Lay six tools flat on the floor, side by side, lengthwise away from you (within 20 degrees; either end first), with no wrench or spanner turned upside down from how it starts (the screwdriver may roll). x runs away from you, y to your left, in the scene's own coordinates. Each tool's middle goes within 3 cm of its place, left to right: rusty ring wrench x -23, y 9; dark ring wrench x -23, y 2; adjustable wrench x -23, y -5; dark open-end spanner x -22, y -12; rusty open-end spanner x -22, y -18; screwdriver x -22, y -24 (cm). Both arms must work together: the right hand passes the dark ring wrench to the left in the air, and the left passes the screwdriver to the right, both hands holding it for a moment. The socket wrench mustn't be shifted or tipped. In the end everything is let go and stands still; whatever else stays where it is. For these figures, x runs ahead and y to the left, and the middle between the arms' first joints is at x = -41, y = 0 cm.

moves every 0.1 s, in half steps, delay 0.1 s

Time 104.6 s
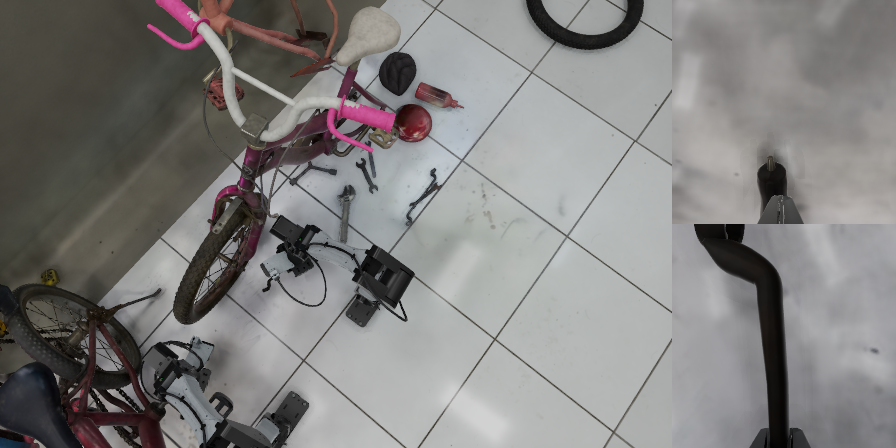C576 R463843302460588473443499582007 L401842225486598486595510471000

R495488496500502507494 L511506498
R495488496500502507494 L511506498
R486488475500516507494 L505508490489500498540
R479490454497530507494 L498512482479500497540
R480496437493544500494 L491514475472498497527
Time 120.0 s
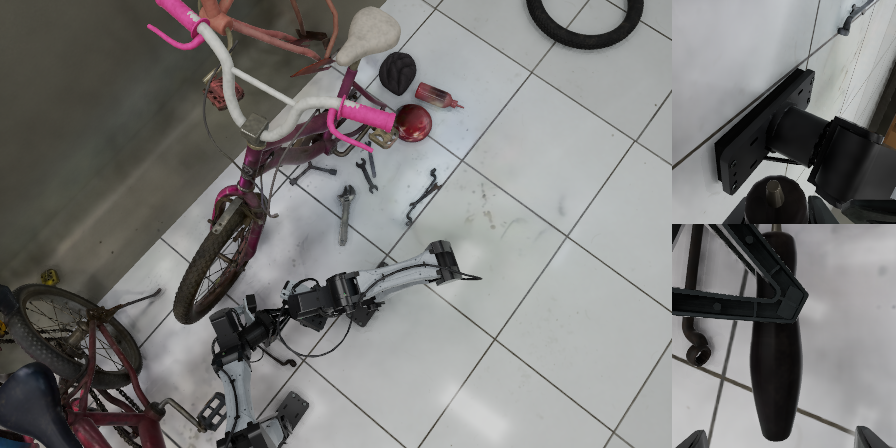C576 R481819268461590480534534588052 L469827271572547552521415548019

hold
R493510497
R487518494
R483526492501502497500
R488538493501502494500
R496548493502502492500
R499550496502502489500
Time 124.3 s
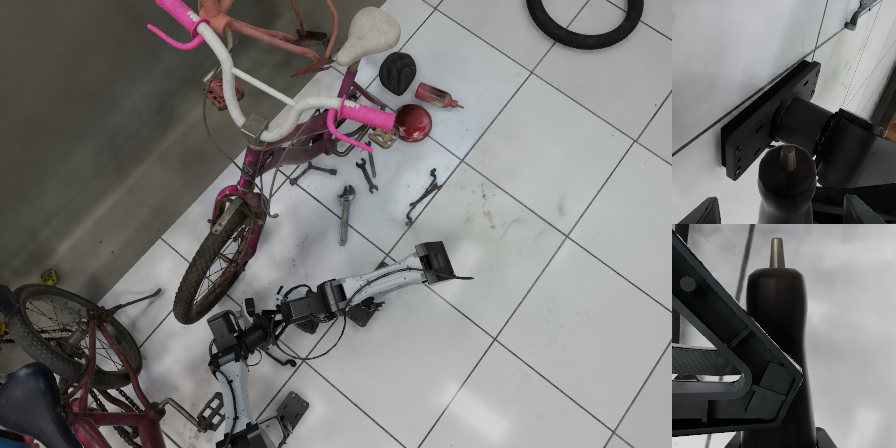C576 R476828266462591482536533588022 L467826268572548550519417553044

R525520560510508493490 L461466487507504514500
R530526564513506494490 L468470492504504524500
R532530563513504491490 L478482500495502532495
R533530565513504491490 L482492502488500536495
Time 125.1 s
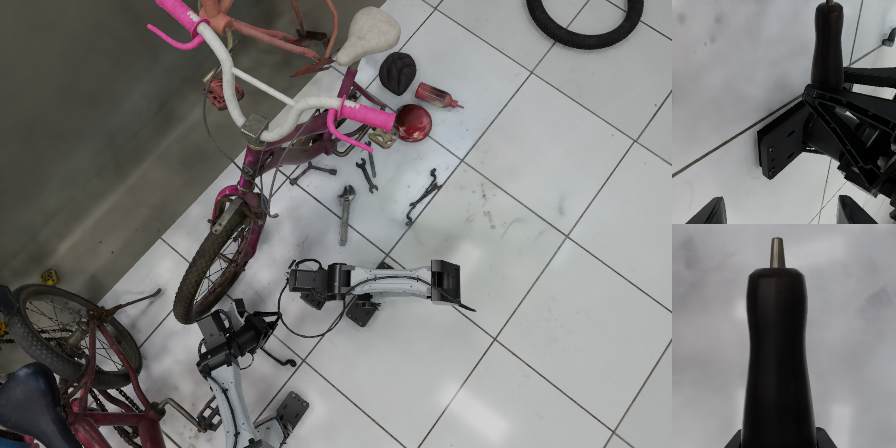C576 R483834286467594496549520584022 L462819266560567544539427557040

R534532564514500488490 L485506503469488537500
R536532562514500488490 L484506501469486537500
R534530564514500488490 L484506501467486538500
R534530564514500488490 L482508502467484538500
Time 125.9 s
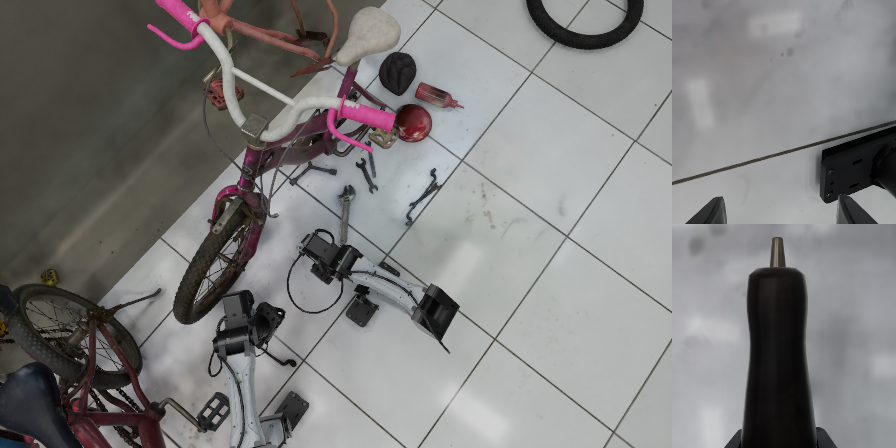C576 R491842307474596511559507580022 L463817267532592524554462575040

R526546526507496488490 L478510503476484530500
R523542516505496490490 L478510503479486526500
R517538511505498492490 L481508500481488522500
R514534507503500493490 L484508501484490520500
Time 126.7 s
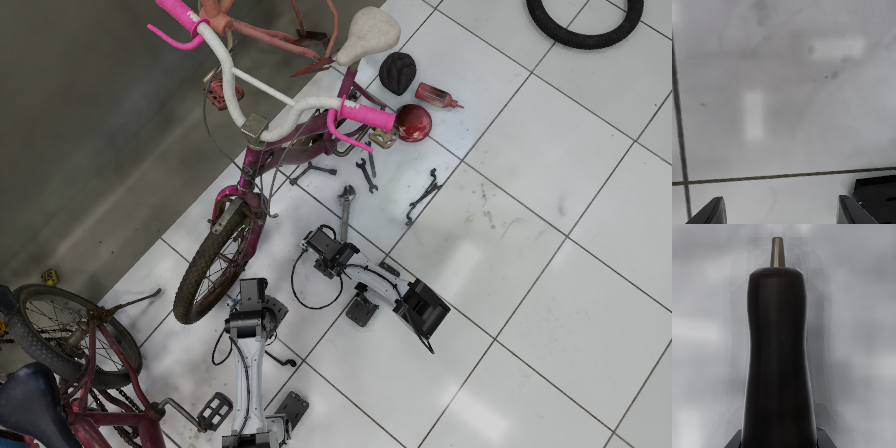C576 R493853311478596514558502582022 L461816268514598511554483582040

R514520503 L488506500482492519500
R511522502 L488504500474488526500
R513520501 L489506505479490523500
R514514500 L484508505489490519500
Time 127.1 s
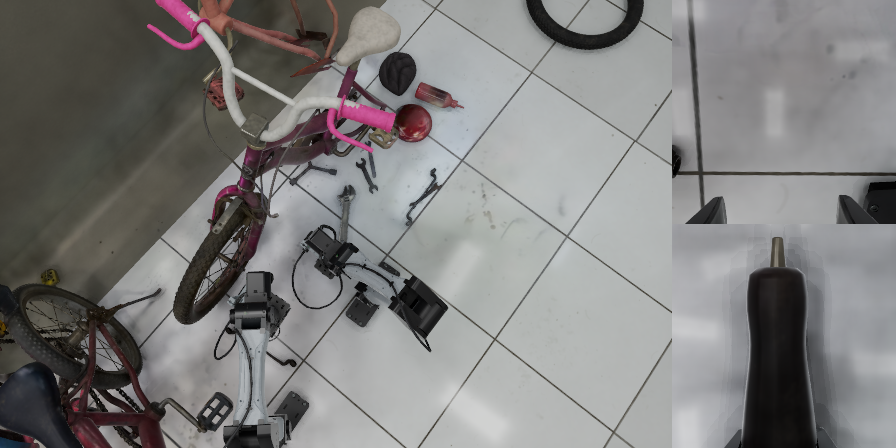C576 R493855312478597514558502581022 L462816268509600503554493584040

R513508501 L483506499493492514500
R511508502 L486506497493494512500
R511508502 L489506498494496509500
R511508502 L492508498494496509500
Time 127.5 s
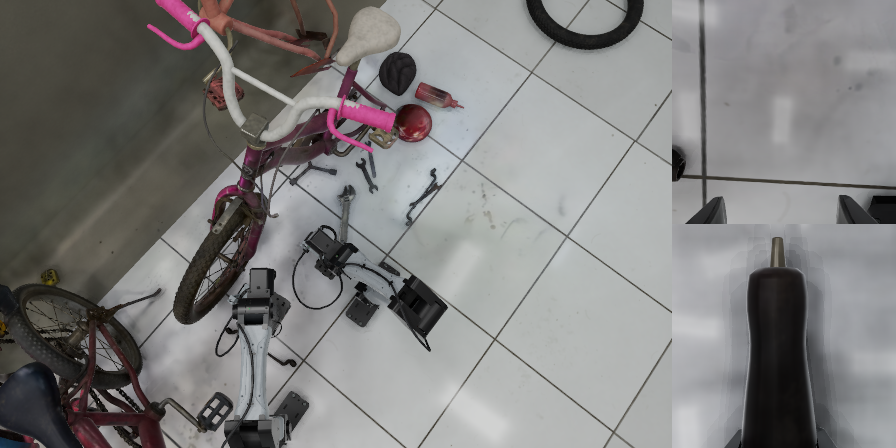C576 R494856311479597513558502581022 L461816268505600501552497586040

R510506501 L493506500495498508500
R510506501 L494504499
R510506501 L496502501
R508506502
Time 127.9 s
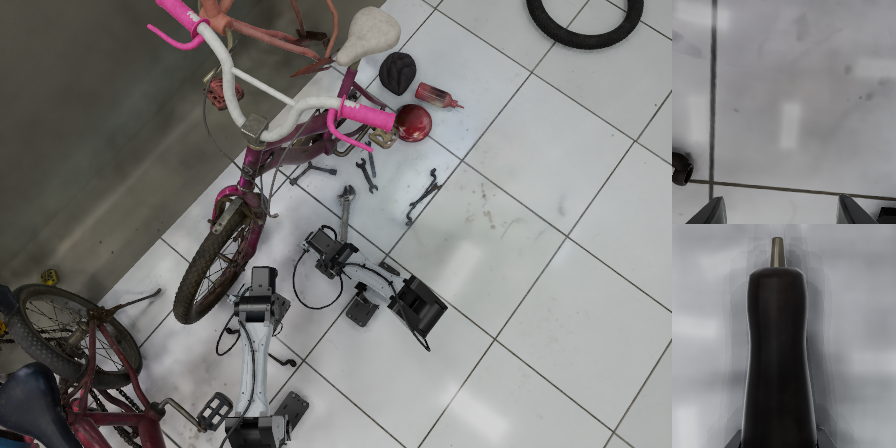C576 R494856312479597514558501581022 L460817268502600499551500586040

R509506499
R508506497
R508506497
R508504497499500496524
R508502497499500496524
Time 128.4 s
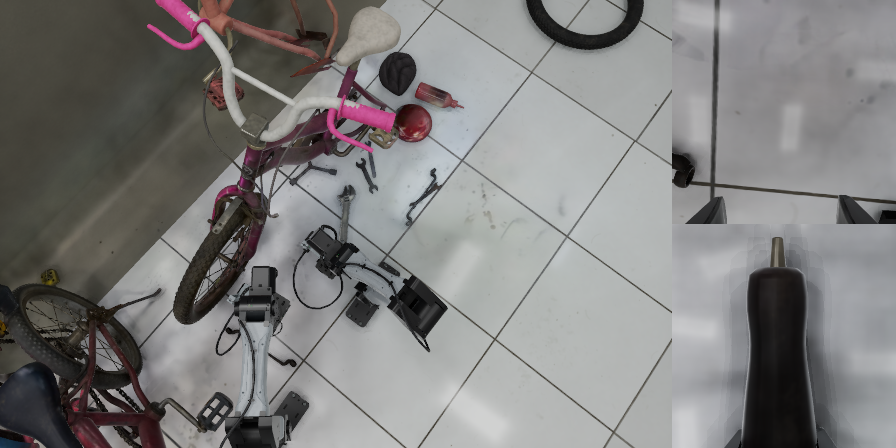C576 R494856312479597514558501581022 L460817268501600499551500586040

R506478498501500497519
R503452498
R497430502
R476408518507502510500
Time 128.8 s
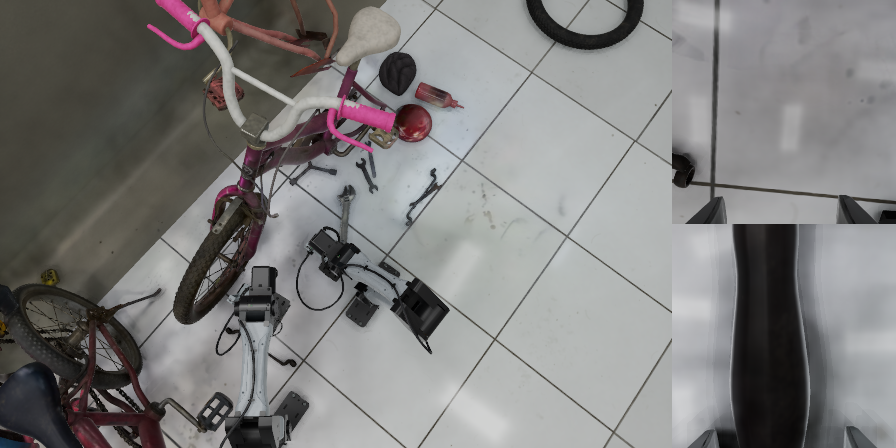C576 R499854309486598511558499581045 L460817268501600499551501586040

R487414532511516517496
R508428538513528520500
R526448540516538521493
R531458540516540521495
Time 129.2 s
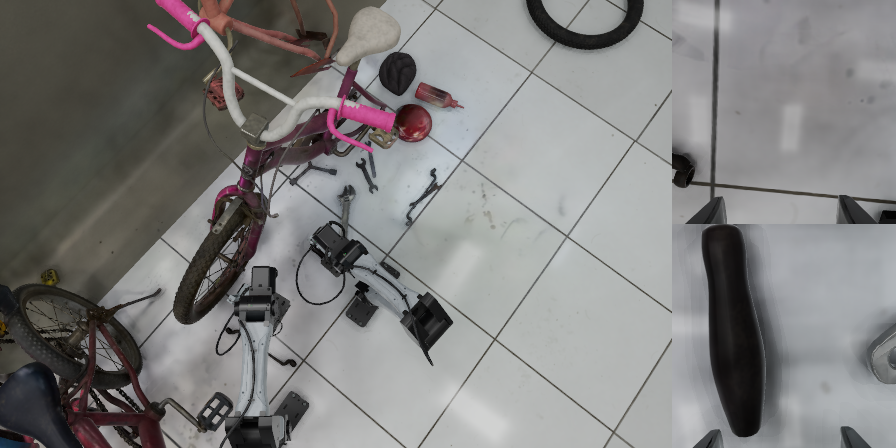C576 R501845313484597517567498574041 L460817268501600499551501586040

R535468539516542518494
R542478532515542516500
R546486527513542513500
R545488525513540513500
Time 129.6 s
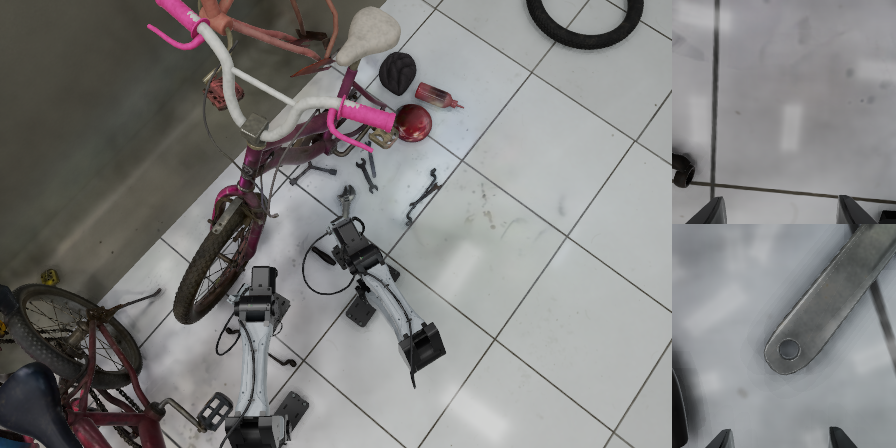C576 R509841320482593533585497553034 L460817268501600499551501586040

R544486526515540512500
R543486529515538512500
R542484532517538511500
R544484534518538510500
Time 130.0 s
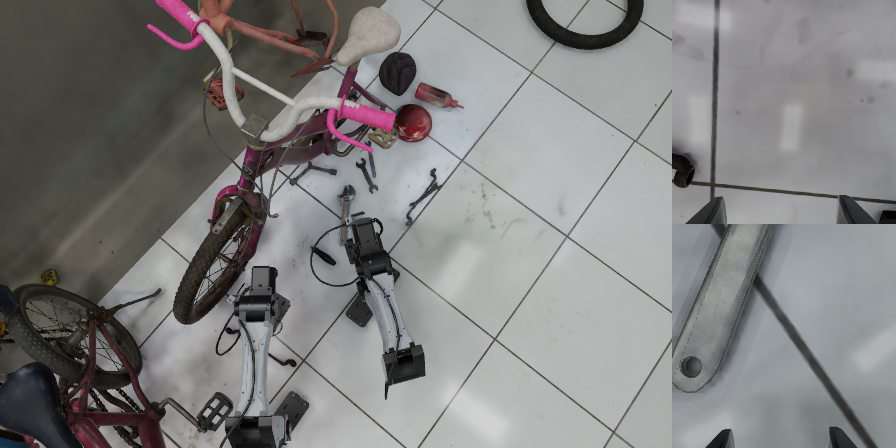C576 R519841324490590543596497528034 L460817268501600499551501586040

R542484532520538509500
R544484534522538507500
R545484533522540507500
R548482533520544506500
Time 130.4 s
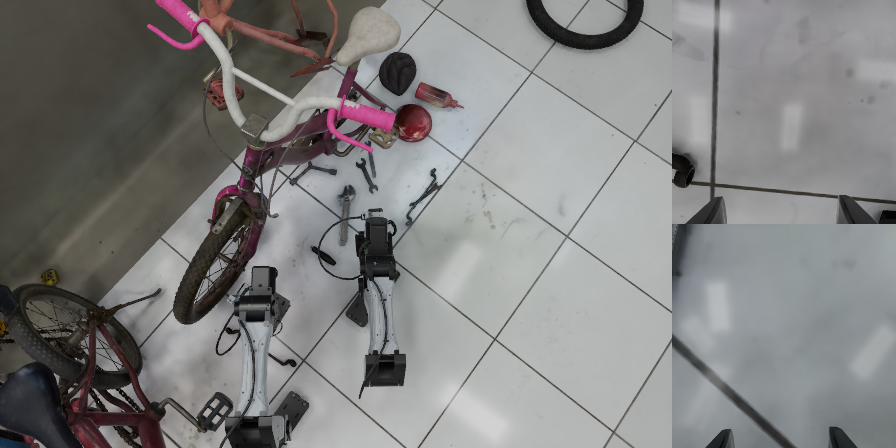C576 R528840330500585553600497505034 L460817268501600499551501586040

R550482532519546504500
R551484531519548504500
R555488529517550503500
R558490527516550502500
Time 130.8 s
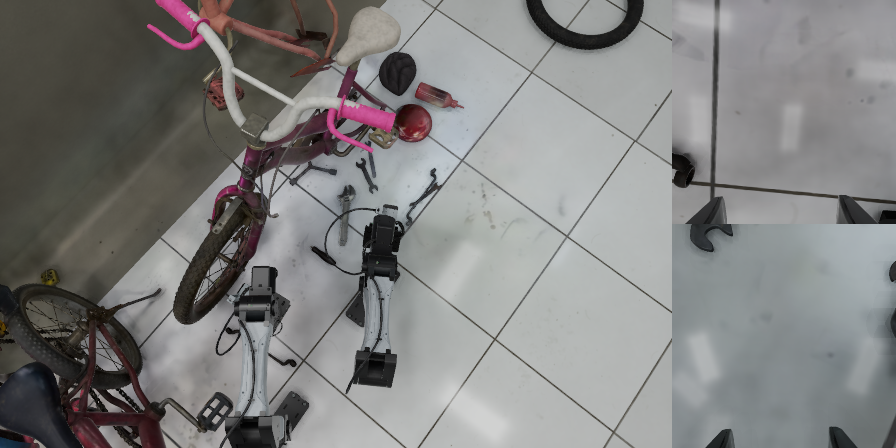C576 R537838335514578561598497481034 L460817268501600499551501586040

R559490528516550499500
R561492527515552497500
R558496527513546498500
R551500524512540500500
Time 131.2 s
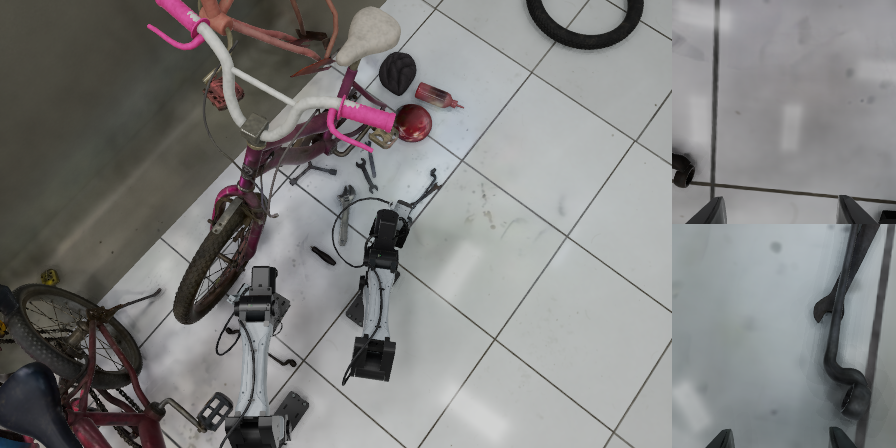C576 R546838341531572562590497457034 L460817268501600499551501586040

R542502520509532499500
R526498514507522500500
R519500514506516501500
R515498516508510502500
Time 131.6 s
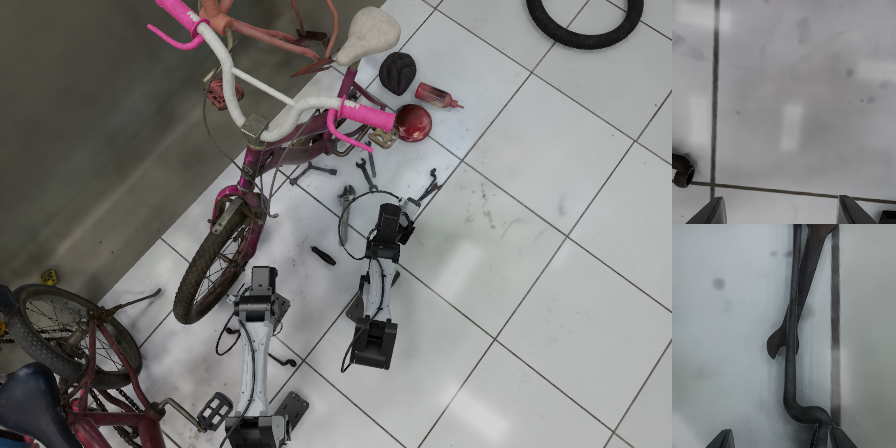C576 R553839343542570558583497444034 L460817268501600499551501586040

R514502517507508503500
R510502515504506502500
R508502516504504502500
R509500518506504501500
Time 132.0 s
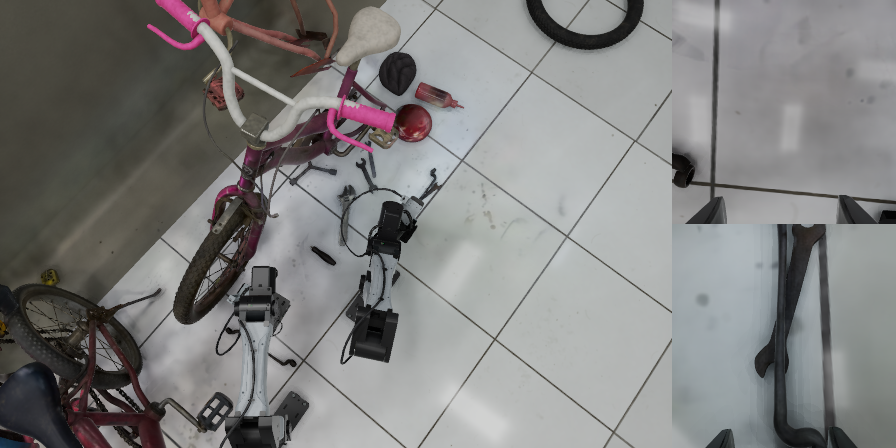C576 R555841345545569557581497441034 L460817268501600499551501586040

R509500518507504503500
R506500513
R501494509
R497492509
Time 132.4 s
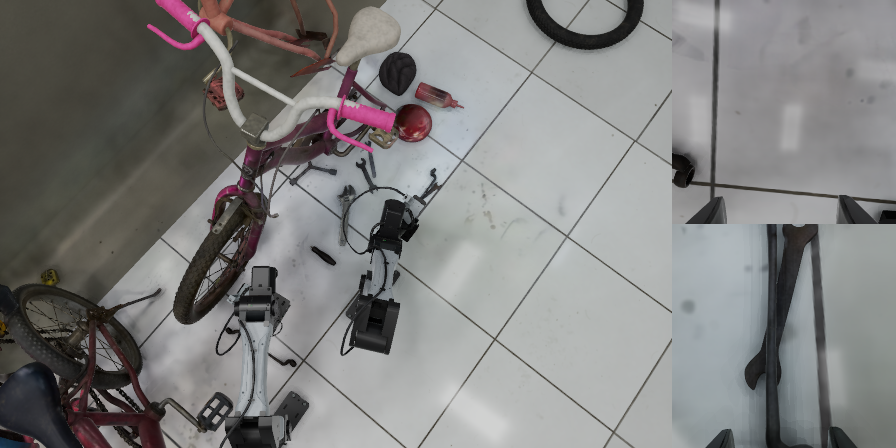C576 R557843346546569555579496439034 L460817268501600499551501586040

R495490510
R495490510
R495490510
R495490510
R495490510
R497490509
R497490509
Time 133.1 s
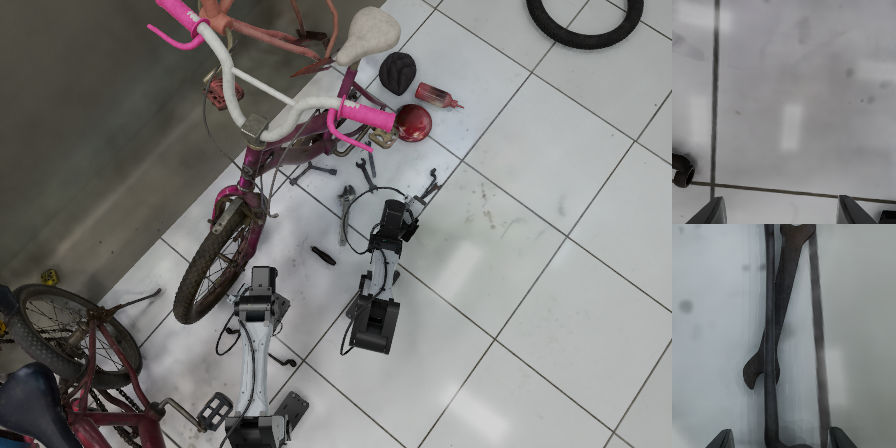C576 R557843346546569555579497438034 L460817268501600499551501586040

R497490509
R498490508
R501490509
R500490507
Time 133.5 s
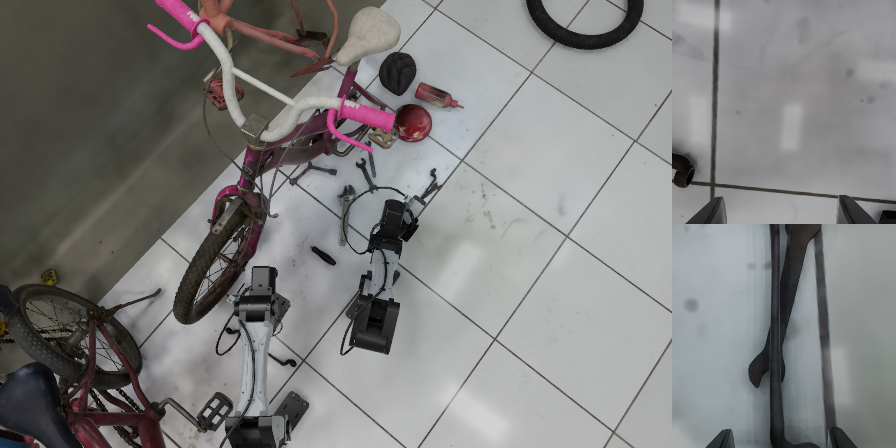C576 R557843346545570556579498439034 L460817268501600499551501586040

R502492506
R501496504
hold
hold
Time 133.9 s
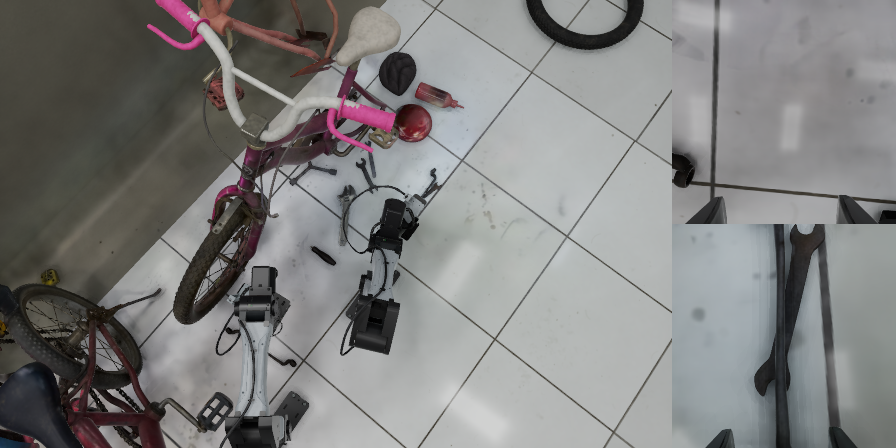C576 R557842347545569557579499439034 L460817268501600499551501586040

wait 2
R506508506
R512516514
R514528515
R515532512493498500500
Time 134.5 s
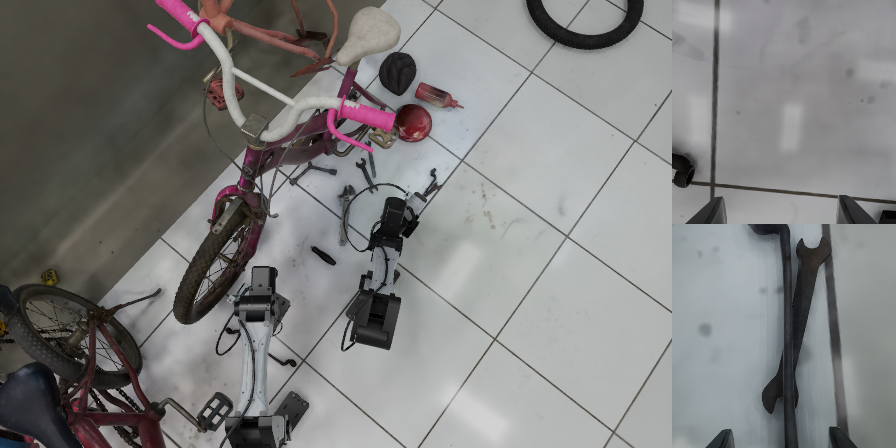C576 R558842350545567559579501439034 L460817268501600499551501586040

R514534510493498500500
R515534512493498500500
R515534512493498500500
R517534511493498500500
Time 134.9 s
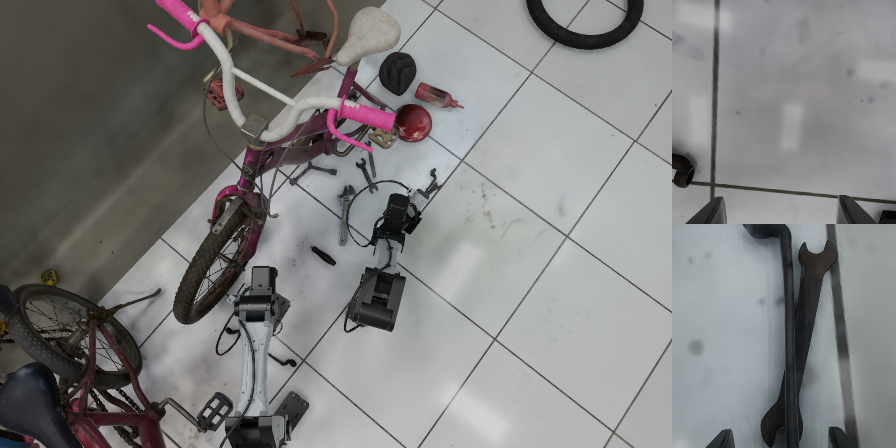C576 R560846353545567558579500438034 L460817268501600499551501586040

R510524505
R509522503
R510520505
R510522505
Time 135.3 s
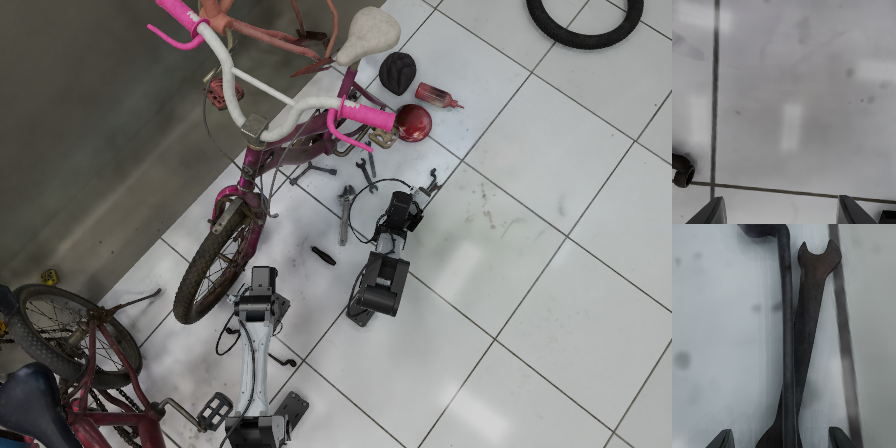C576 R562849355546568558579500438034 L460817268501600499551501586040

R507518500
R507518500
R508516502
R508520502
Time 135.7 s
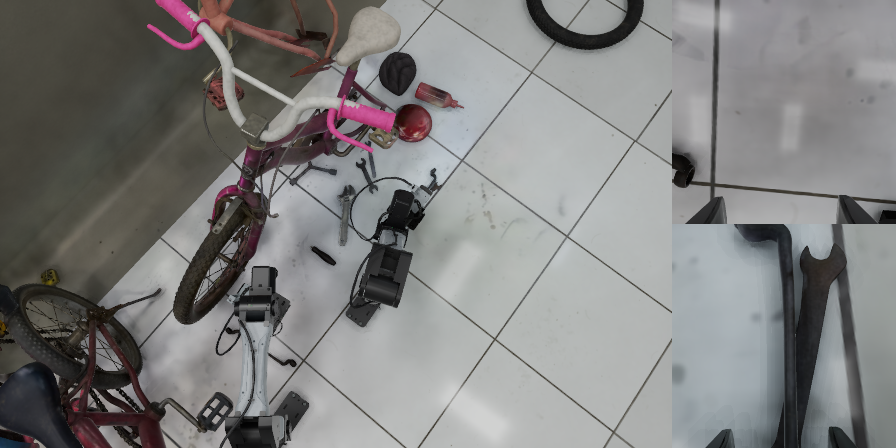C576 R563851357546568558579500438034 L460817268501600499551501586040

R510522501
R507518500
R504514495
R503510493
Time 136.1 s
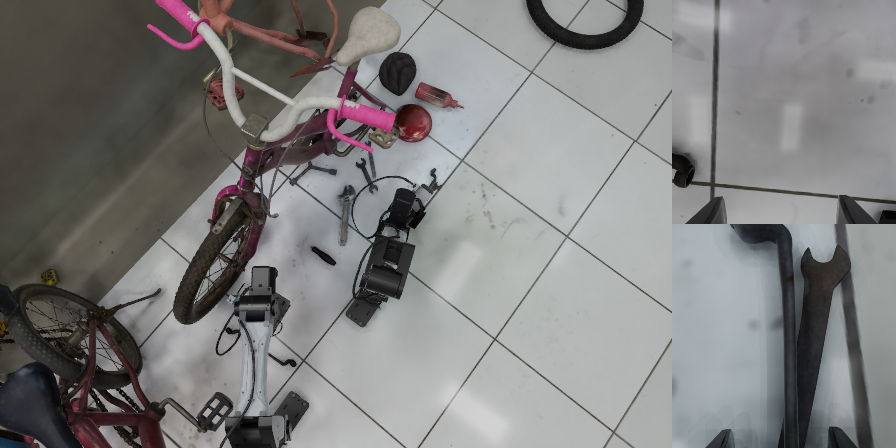C576 R564853359546568558579499438034 L460817268501600499551501586040

R503508493
R503508493
R503508493
R501508494
R499506496
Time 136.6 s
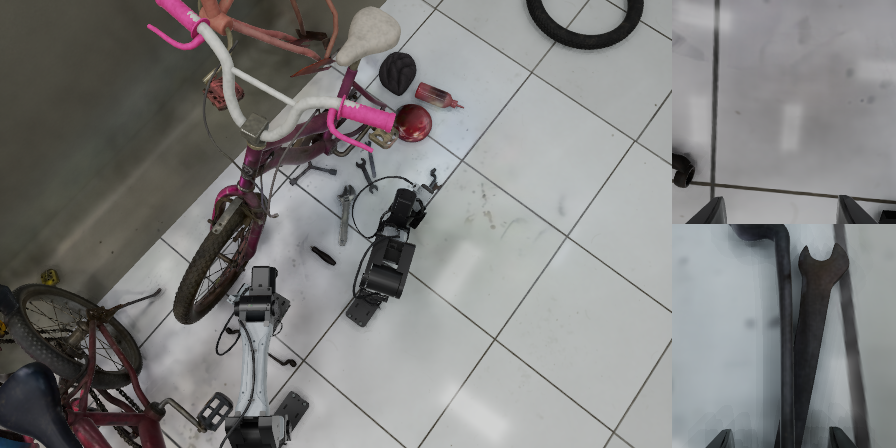C576 R565853358546568557579499438034 L460817268501600499551501586040

R499504496498500501466
R499504496500500500466
R499504496500500500489
R498504497500500500495
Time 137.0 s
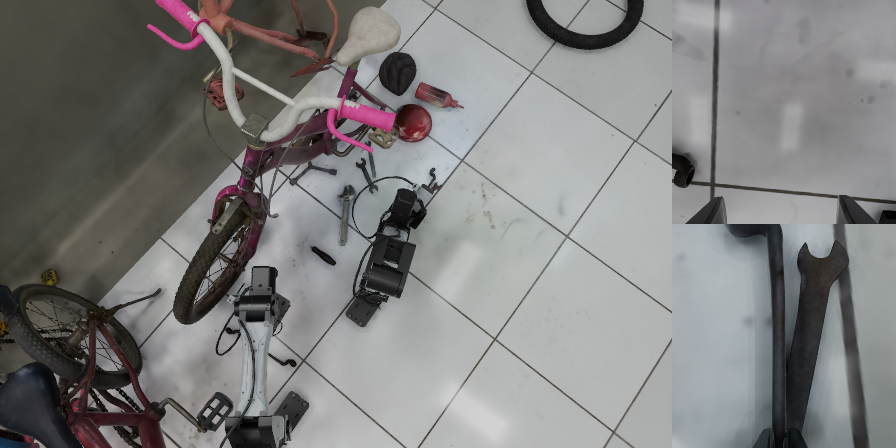C576 R565853358545569557579499439005 L460817268501600499551501586040

R499504496498500501495
R499504496498500501495
R499504496
R499504496
R499504496
R499504496
R499502496
R498502497
R498502497
R499502496
R498502497
R498502497
R498502497
R498502497
R498502497
R498502497
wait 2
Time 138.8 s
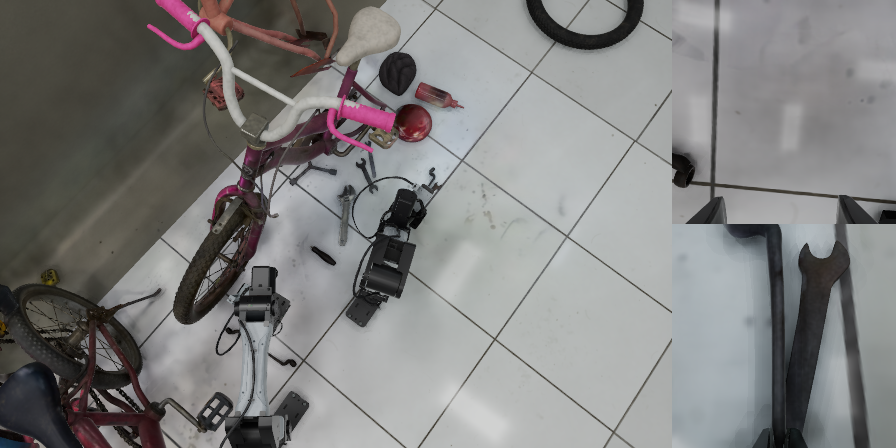C576 R565853358545569557579499439005 L460817268501600499551501586040

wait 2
R493480493 L500502500
R488460486 L497506499
R481444482 L497506499
R477438484509500496495 L499504498
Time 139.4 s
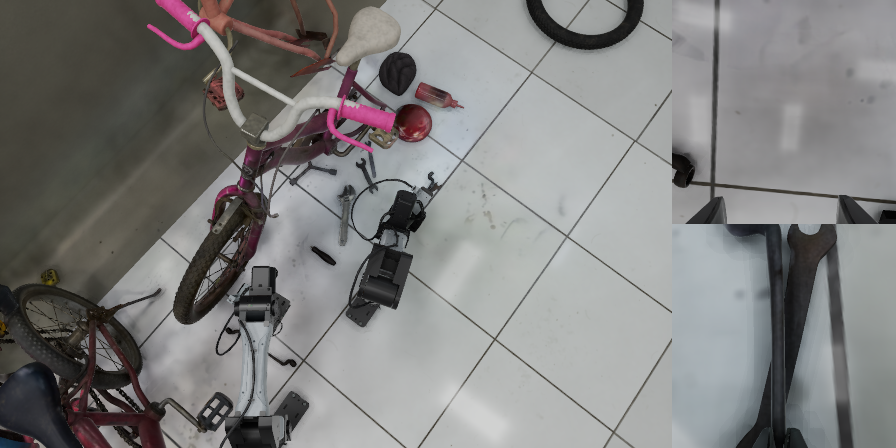C576 R563852354544572553579497439006 L460817268501600499551501586040

R471436485514500496495 L498506497
R470436484516500495495 L498506497
R469442482514498496495 L498506497
R467444483514496496495 L498506497
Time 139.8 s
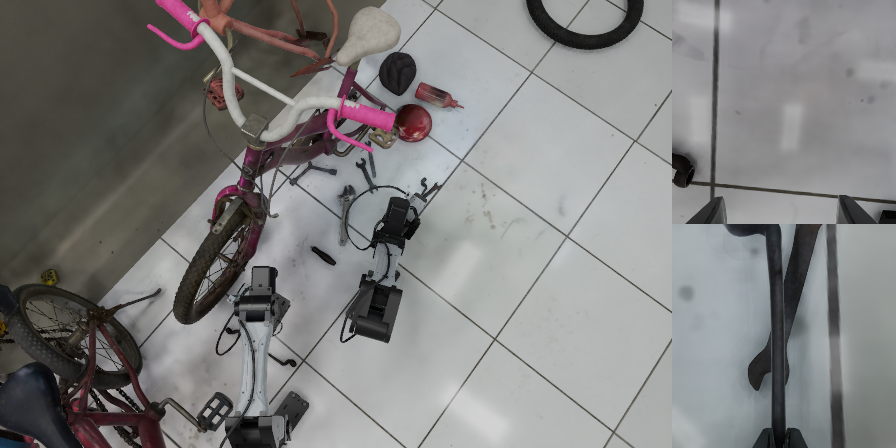C576 R557847348541573554581497442006 L460817268501600499551501586040

R461446485512492497495 L499506496
R457448485512488497495 L501504497
R456450488512486497495
R456448491512484497495
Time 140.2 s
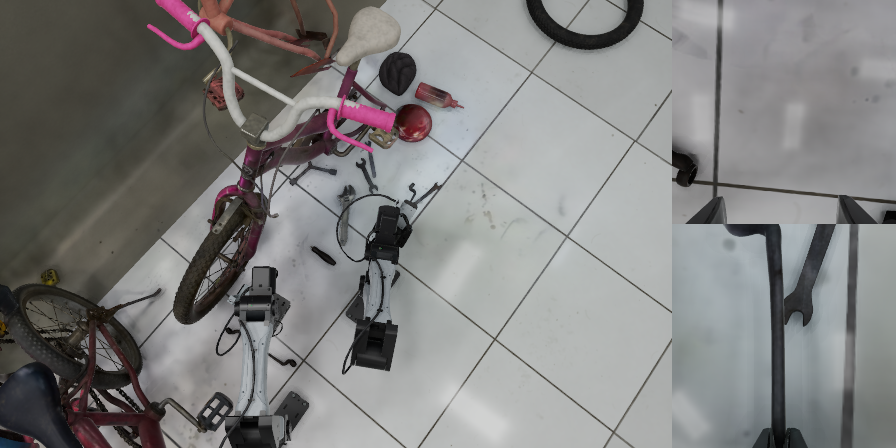C576 R548842340535574557586498450006 L460818268501600498551501586040

R453448490512484500495
R452442496514482500495
R451432501517482501495
R449428502517480501495
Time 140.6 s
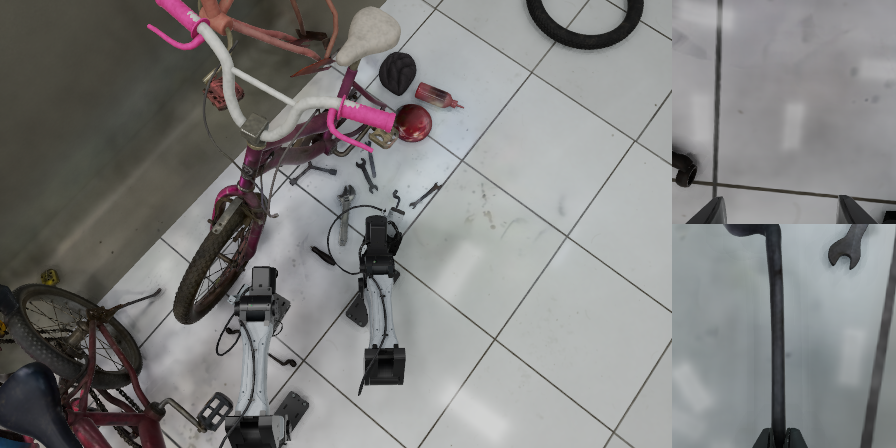C576 R539841334526577558593497463006 L460818268501600498551501586040

R447424503518482502495
R448426501519482504495
R447428499520484506495
R447428496520484506495
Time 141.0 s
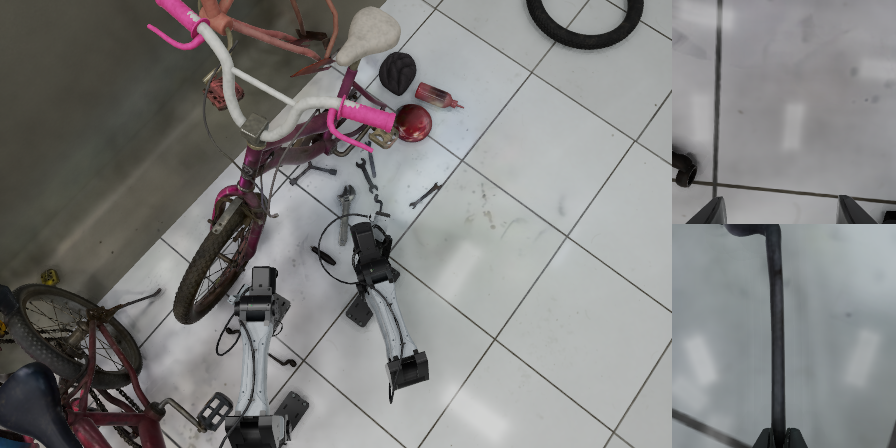C576 R529838329515579560598496480006 L460818268501600498551501586040

R446430494520486509495
R446430494521488510495
R445432493520488513495
R444434491519490514495
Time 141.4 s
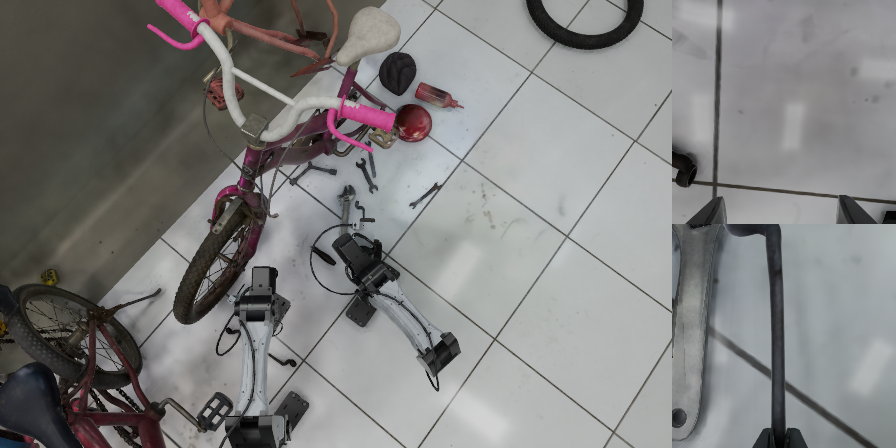C576 R520834323504579561600496499006 L460818268501600498551501586040

R443440489516490513495
R439442490515492516495
R436444487515490519495
R434444483514490522495
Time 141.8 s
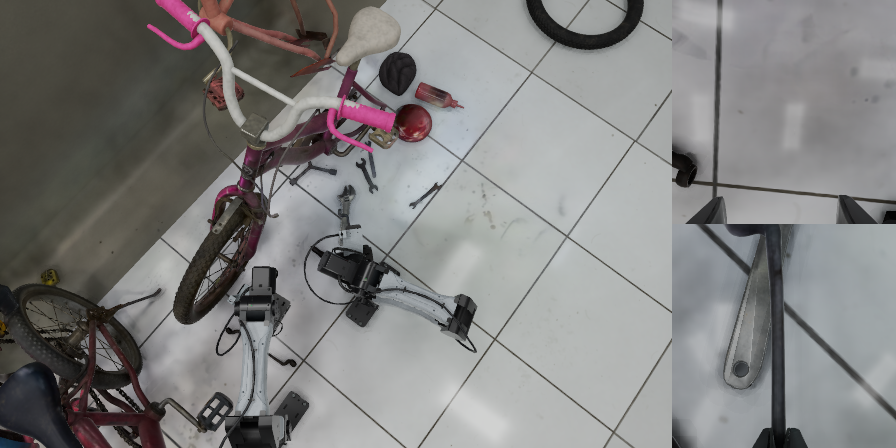C576 R511831317495580560599495516006 L460818268501600498551501586040

R435446478514488522495
R432450473513486523495
R433452467514484525495
R435454463514482525495
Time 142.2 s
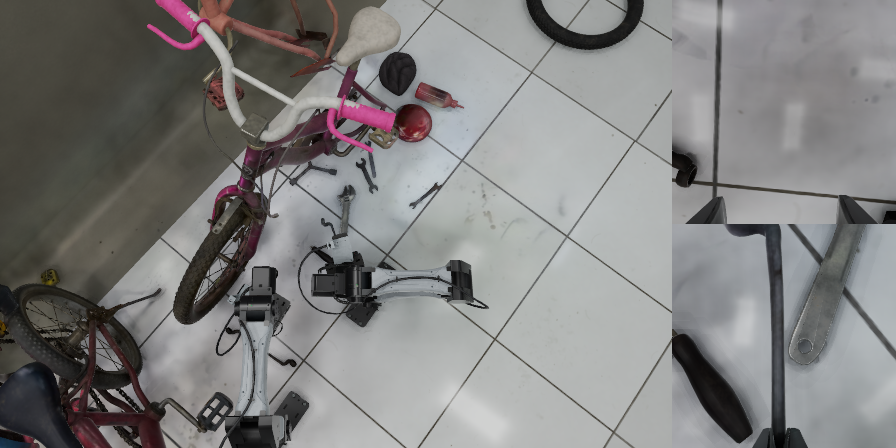C576 R503829311484579559595496532005 L460818268501600498551501586040

R437456458514480529495
R438458452514480532495
R442460447515478533495
R443460442513478535495
